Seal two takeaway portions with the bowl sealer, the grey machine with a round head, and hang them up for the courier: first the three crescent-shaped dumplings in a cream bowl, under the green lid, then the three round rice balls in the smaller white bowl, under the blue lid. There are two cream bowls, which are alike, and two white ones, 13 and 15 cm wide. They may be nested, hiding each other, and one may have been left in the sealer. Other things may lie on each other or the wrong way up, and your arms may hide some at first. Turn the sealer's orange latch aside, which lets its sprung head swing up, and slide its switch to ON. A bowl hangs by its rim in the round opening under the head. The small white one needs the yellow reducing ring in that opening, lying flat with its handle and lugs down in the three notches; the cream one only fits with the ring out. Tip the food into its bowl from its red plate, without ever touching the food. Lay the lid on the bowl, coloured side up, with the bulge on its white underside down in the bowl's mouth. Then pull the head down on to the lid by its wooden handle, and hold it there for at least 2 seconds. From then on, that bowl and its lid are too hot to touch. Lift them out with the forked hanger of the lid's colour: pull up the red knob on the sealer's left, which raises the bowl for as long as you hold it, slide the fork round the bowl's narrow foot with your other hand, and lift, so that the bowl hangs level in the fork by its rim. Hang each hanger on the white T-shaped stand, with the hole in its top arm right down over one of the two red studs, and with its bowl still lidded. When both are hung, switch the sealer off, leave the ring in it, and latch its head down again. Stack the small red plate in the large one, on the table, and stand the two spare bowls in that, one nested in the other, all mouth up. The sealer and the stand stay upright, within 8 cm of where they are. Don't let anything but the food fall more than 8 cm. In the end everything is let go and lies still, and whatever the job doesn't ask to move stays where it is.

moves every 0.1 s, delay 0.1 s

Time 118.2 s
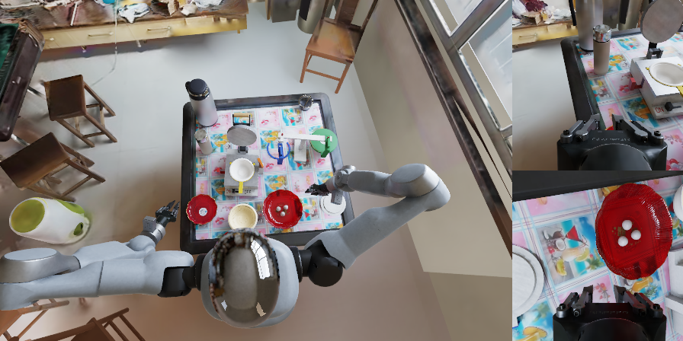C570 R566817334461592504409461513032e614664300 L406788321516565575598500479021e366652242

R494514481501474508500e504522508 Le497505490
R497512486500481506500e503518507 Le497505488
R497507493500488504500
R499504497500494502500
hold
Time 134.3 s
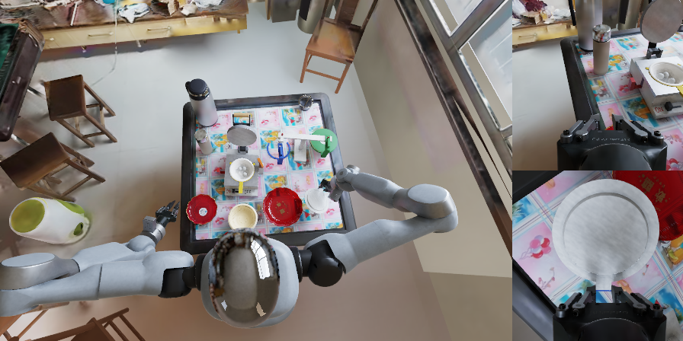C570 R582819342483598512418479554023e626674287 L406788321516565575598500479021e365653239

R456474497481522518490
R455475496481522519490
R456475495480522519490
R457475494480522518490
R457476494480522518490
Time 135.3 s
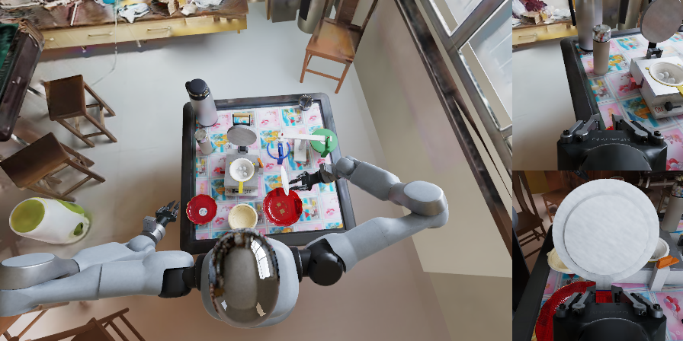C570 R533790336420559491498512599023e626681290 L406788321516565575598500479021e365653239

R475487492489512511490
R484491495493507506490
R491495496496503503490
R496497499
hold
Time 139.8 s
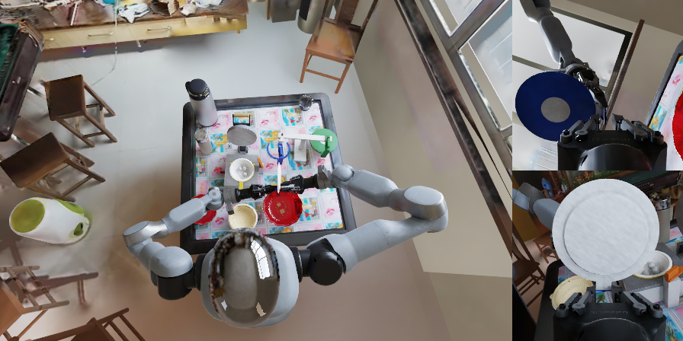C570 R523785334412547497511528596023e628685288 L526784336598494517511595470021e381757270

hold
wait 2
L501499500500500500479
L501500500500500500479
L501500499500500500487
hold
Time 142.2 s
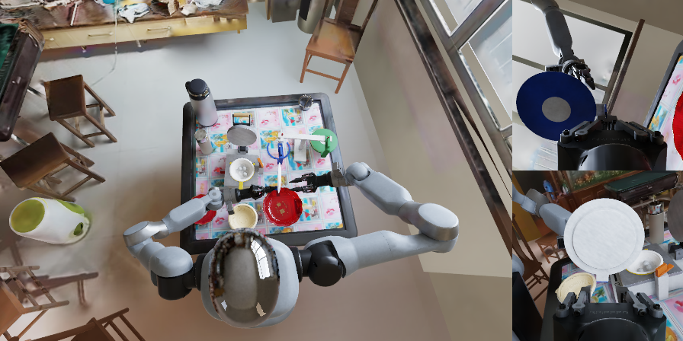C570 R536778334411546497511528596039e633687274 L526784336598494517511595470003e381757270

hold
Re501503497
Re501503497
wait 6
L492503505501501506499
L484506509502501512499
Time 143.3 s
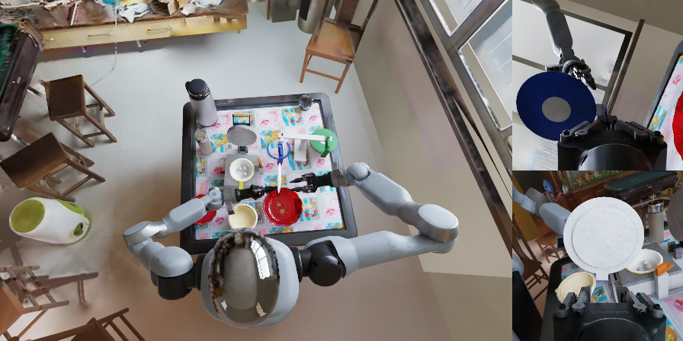C570 R536778335412547497511528596039e634688273 L526785336599496517509595469003e380756271

L468508520505501521499
L461511524506501528499
L454509528507501532499
L455509526506502533499
L454510528506502533499
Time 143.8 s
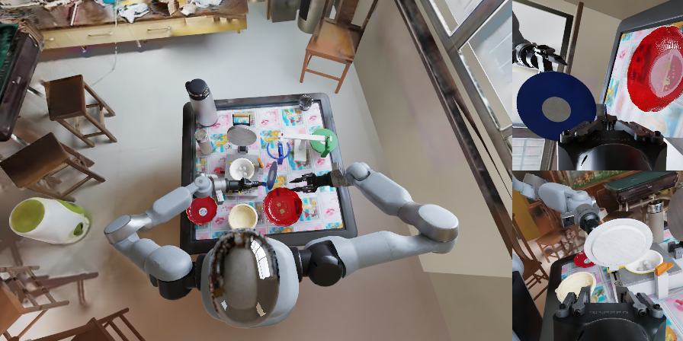C570 R536778335412547497511528596039e634688273 L508794345591540515465590476003e371742275

L454511528507502533499
L453512528506501533499
L453512528506501533499
L455512527506502533499
L454513528506502534499e520498531
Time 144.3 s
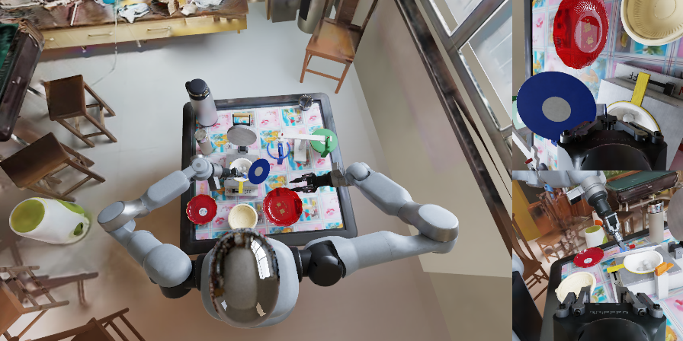C570 R536778335412547497511528596039e634688273 L483803358552584518417554485003e371731287

L455512528506501532499e523500530
L458512526505501530499
L466509521504501523499
L477507515502500516499
L484504510501500510499e507486514
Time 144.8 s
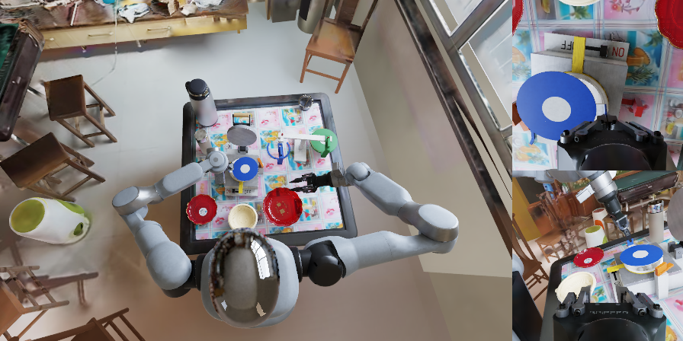C570 R536778335412547497511528596039e634688273 L463810369506597525401508491003e381729301

L492502507501500506499e503482512
L494499505
L498500502
L499499502
L499499502
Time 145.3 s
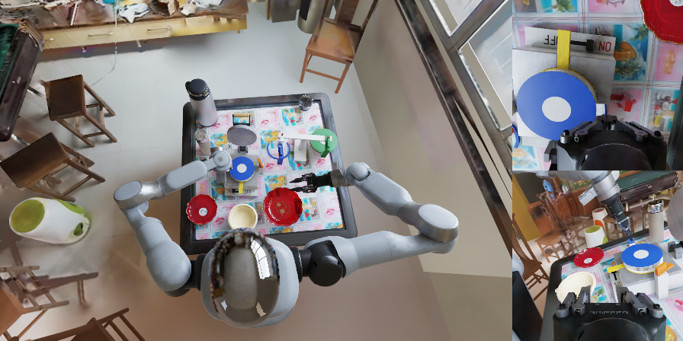C570 R536778335412547497511528596039e634688273 L459811370498597526400500492003e383725305

L499499502
L499499502
L499499502
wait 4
L499509500
L499518501
L498520498
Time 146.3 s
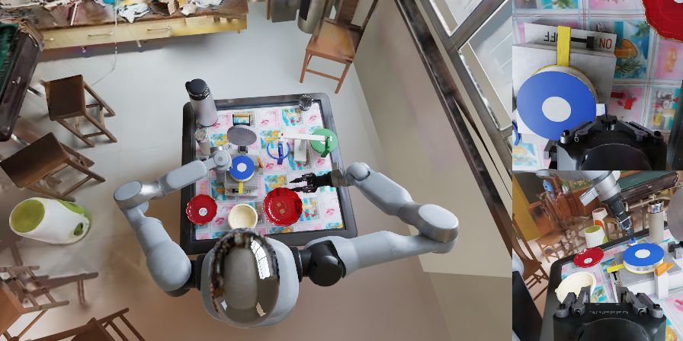C570 R536778335412547497511528596039e634688273 L459812372498596527400500491003e383725305

L499514498e501495503
L500506499e500493504
hold
hold
hold
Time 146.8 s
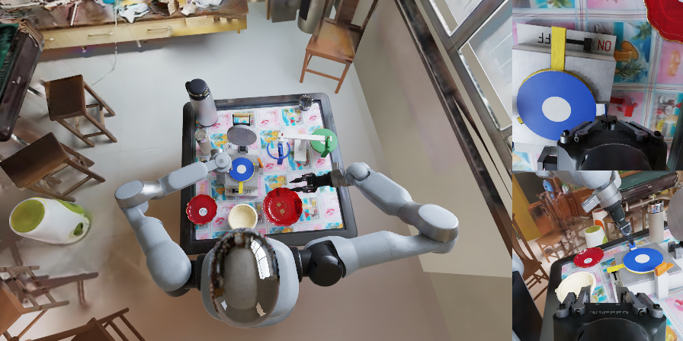C570 R536778335412547497511528596039e634688273 L458817371498597526400500491003e384725305

L501501500500500500519
L501500500500500500519
L500500500500500500515
L500500499500500500505e499490503
L500491497e497485504
L499481496
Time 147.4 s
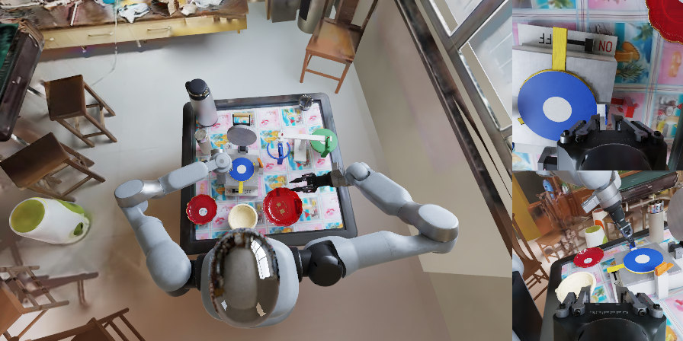C570 R536778335412547497511528596039e634688273 L459817371498597526400500491019e383723306

L500477495
L501479494
L501485496
L500491498e498483503
L499496498e499485503
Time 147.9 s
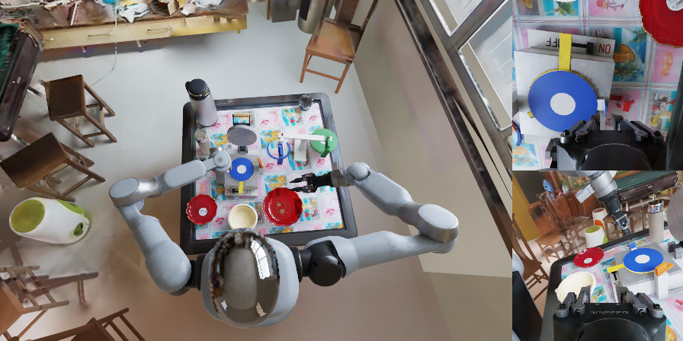C570 R536778335412547497511528596039e634688273 L459808369498597526400501491019e382718306

L499498500
L500501498
hold
hold
L503491507499496494532
L506482516499492489532
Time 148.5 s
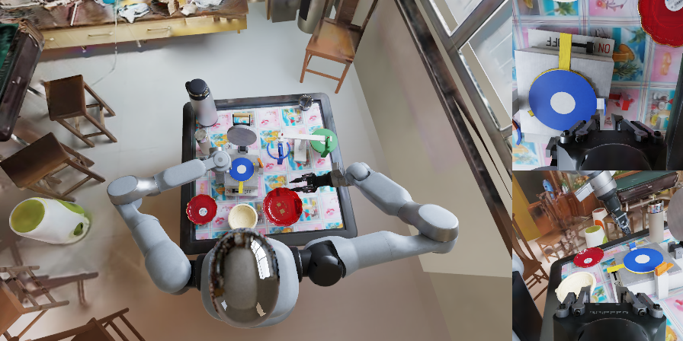C570 R536778335412547497511528596039e634688273 L460807368499597525400502490023e381715306

L507466533499485482524
L510457540498481476508
L509451548499478473500
L508452548498477473500
L509453547498478473500
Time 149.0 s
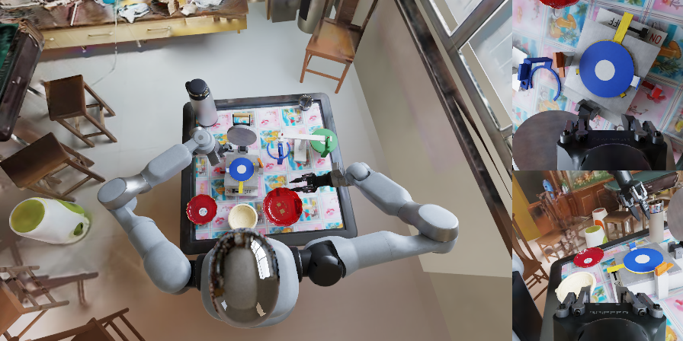C570 R536778335412547497511528596039e634688273 L467788385529592526415538462051e377713303

L509454547498478473500
L509455545497478473500
L509454545497478473500
L510465544497478473500e506524499
L511477543497478472500e509531498
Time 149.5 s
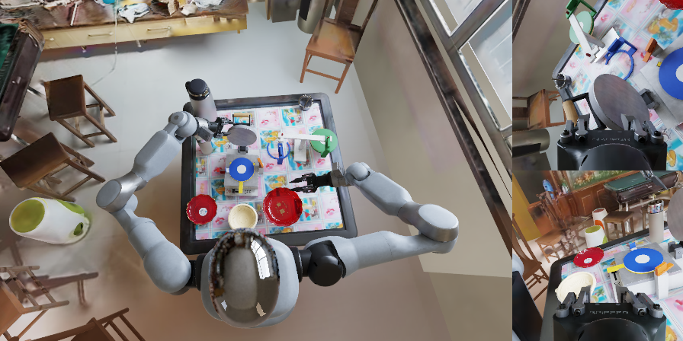C570 R536778335412547497511528596039e634688273 L473763408558571540463567436052e377716302

L513501535497483478500
L514516530498488485500
L518520521499495492500
L516519515
L510511512
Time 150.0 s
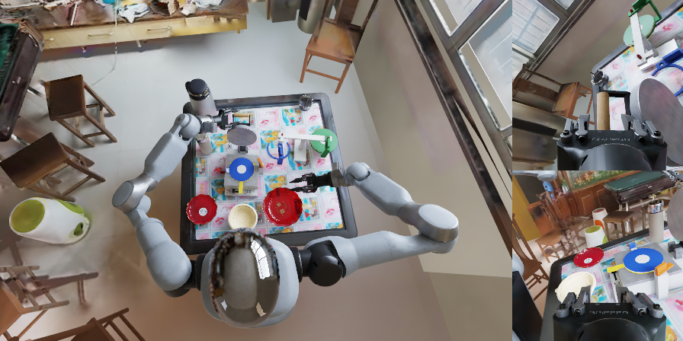C570 R536778335412547497511528596039e634688273 L481765423567554552498571429052e384728304

L507508507
L502504504
L501502502
hold
hold
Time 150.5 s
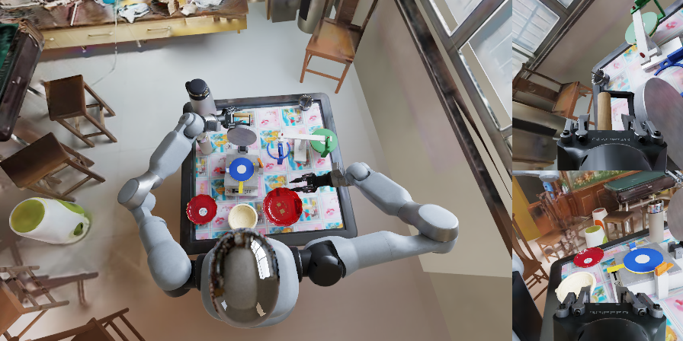C570 R536778335412547497511528596039e634688273 L484767426566554552498570429052e387729306

hold
hold
L500500500500500500460
L500500500500500500460
L500500500500500500460
L500500500500500500477
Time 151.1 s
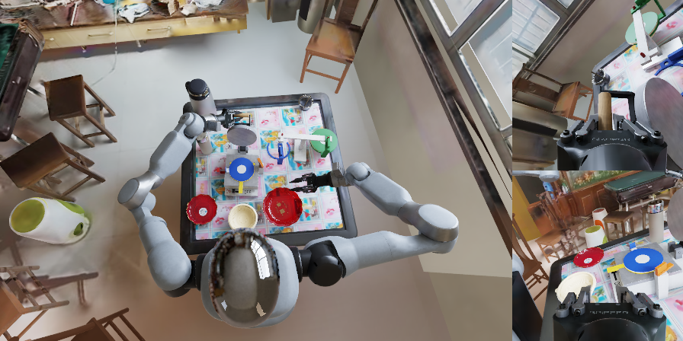C570 R536778335412547497511528596039e634688273 L484767426566554552498571429023e387729306

L500501499499500501479
L500501499500500501479
L499496486497500501479
L499491473493500500490
L499489453489501500490
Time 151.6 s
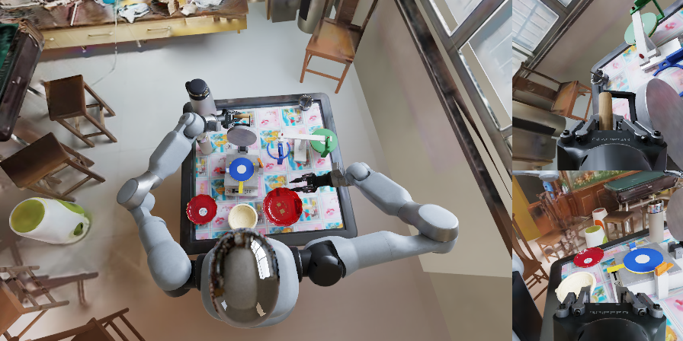C570 R536778335412547497511528596039e634688273 L484766423566556551498569427022e386728305

L498489442488501501490
L498495436487501501490
L498500435487501501490e482504478
L498509435486501501490e484508477
L498514436486501501490
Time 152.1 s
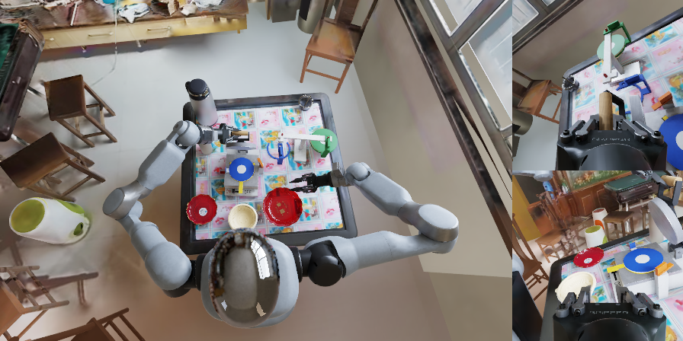C570 R536778335412547497511528596039e634688273 L483764395566566537498550414022e376727296

L498522438486501501490
L498527439486501501490
L498535442486501501490
L498540445485501501490
L498547450485500501490
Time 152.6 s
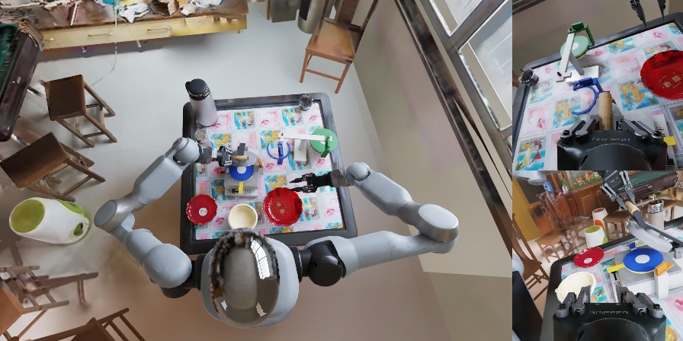C570 R536778335412547497511528596039e634688273 L482776367565573521497529404022e370729286

L498552453485500501490e499516484
L499556460485501501490e503519489
L499557468485501501490
L499545479489500501490
L499534487492500501490
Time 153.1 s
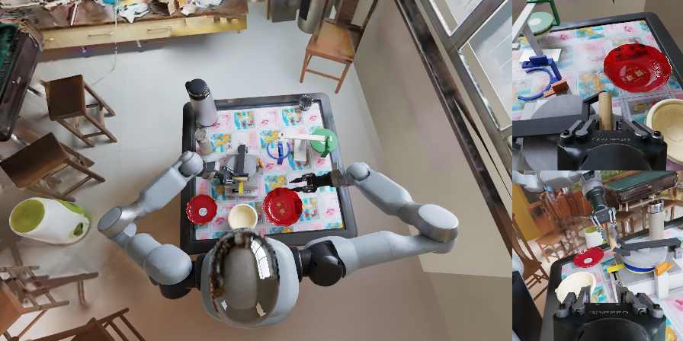C570 R536778335412547497511528596039e634688273 L481800348564576502497506400022e370736281

L499520493495500500490
L499515495496500500490
L500508497
L500505498
L500503498
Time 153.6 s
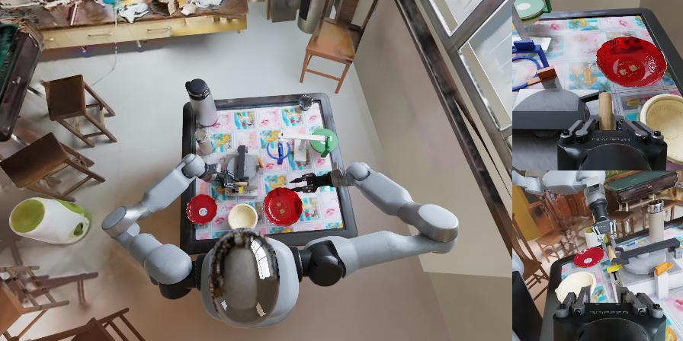C570 R536778335412547497511528596039e634688273 L481808346564576497497499400022e372738281

L500503498
L500503498
L500503498
L500503498
L500503498
L500503498
L500503498
L500503498
L500503498
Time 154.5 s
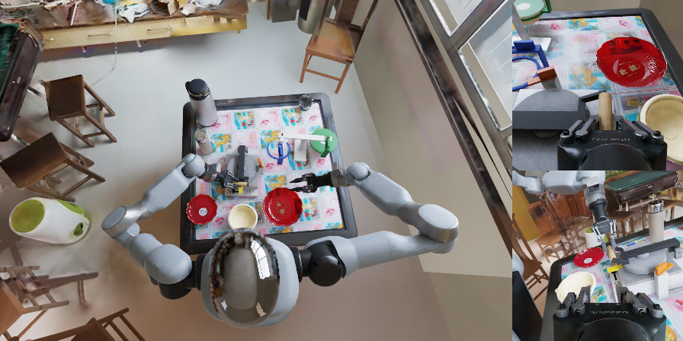C570 R536778335412547497511528596039e634688273 L481808346564576497497499400022e372738281

L500503498
L500503498
L500503498
L500503498
L500503498
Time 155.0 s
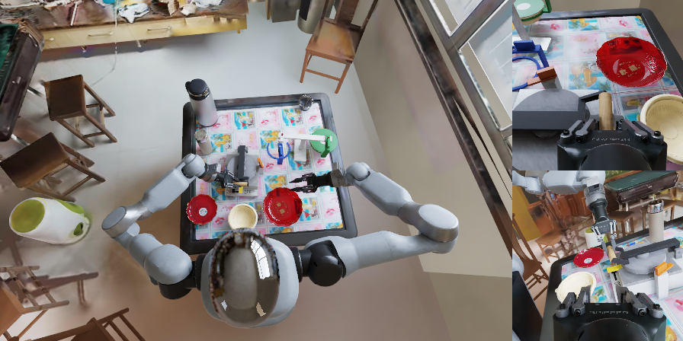C570 R536778335412547497511528596039e634688273 L481808346564576497497499400022e372738281

L500503498
L500503498
L500503498
L500503498
L500503498
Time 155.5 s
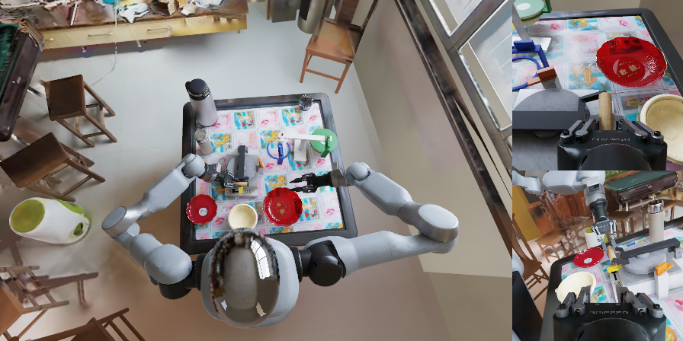C570 R536778335412547497511528596039e634688273 L481808346564576497497499400022e372738281

L500503498
L500503498
L500503498
L500503498
L500503498
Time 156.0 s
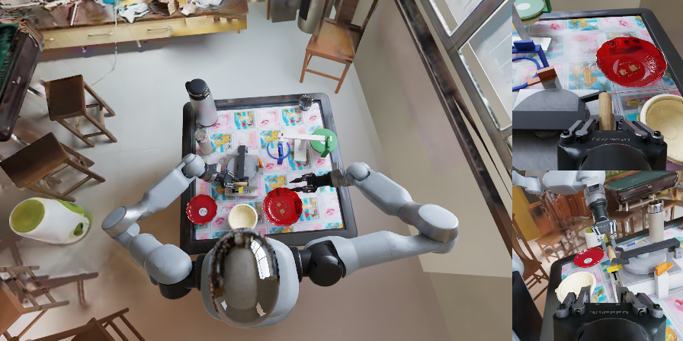C570 R536778335412547497511528596039e634688273 L481808346564576497497499400022e372738281

L500503498
L500503498
L500503498
L500503498
L500490502503500500514
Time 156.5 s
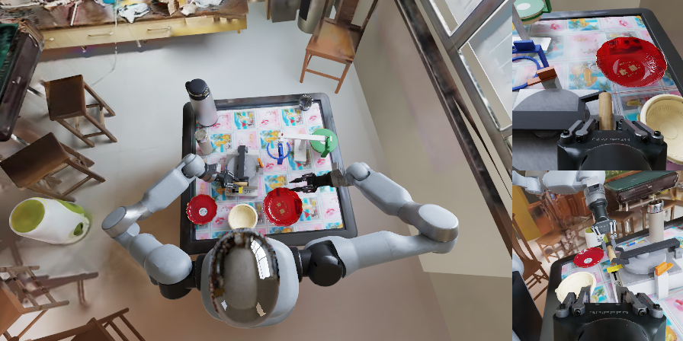C570 R536778335412547497511528596039e634688273 L481808346564576497497499400022e371738281

L500476507506500500506
L501462512509500500500
L501457518511500500500
L501455523512500499500
L501455528512500499500
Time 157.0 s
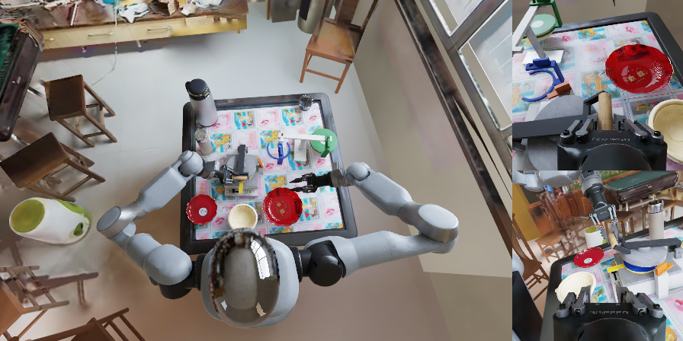C570 R536778335412547497511528596039e634688273 L481794351564576506497511401028e370734282

L501454537513500500500
L502454545514500500500
L502458553515499499500
L501463556515499499500
L501470560515499499500
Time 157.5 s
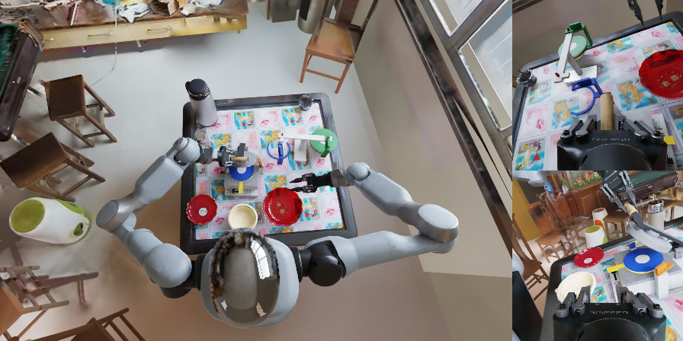C570 R536778335412547497511528596039e634688273 L482773372565572523496534406028e372730288

L501474563514499499500
L500483565514499499500e521508522
L500489566514499499500e524511521
L500498564513498498500
L499505562512498499500
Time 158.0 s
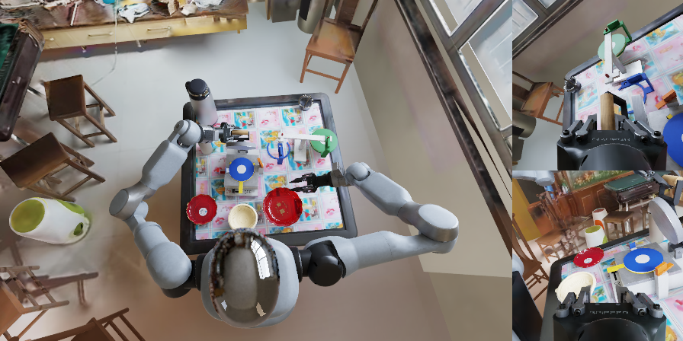C570 R536778335412547497511528596039e634688273 L484763403566563541496557418028e381732299

L494505549510499499500
L490503537509499499500
L481495514505498500500
L479487494
L484486490
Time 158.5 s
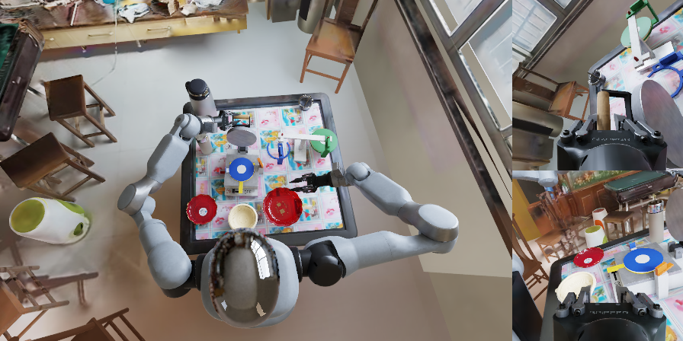C570 R536778335412547497511528596039e634688273 L480763420566556550498568427028e385733302

L492491493e495503494
L499497495e500505497
hold
hold
hold
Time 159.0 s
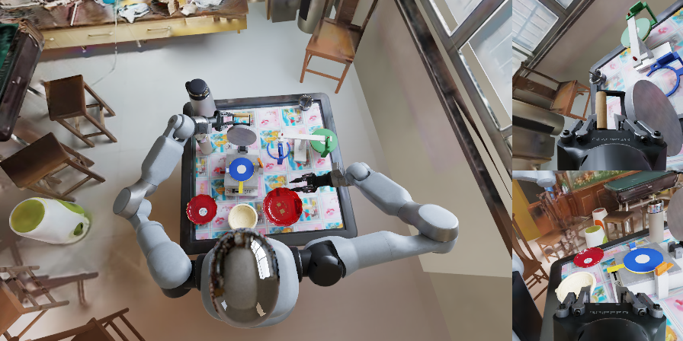C570 R536778335412547497511528596039e634688273 L476760417566556551498569427028e382733299

R500503509499506497496 L492505489495500500518
R499507517498511495500 L483510478489500500518
R496512529496518491500 L470520468484500500513
R494517539494524488500 L465528461480500500500
R492517542494527487500 L466542463481500500500
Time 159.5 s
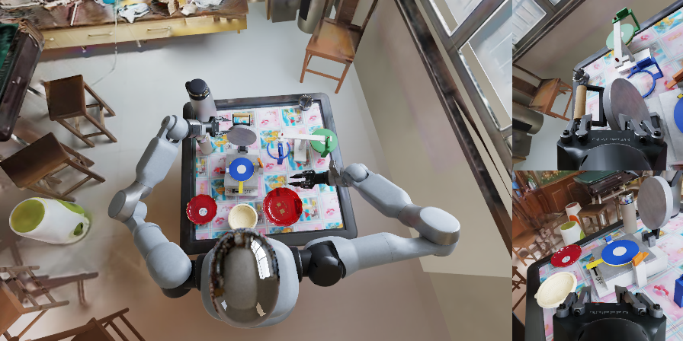C570 R536783345418556513535530589036e633688273 L469766406566564539497554416044e379732296

R492518543494528485500e491487526 L470548469484499500500
R491520542494527485500 L472556469484499500500
R489520542493526485500 L473555470484500500500e498513488
R490522541493527484500 L472555471485500500500e500513490
R490522543493527484500 L472554472485499500500
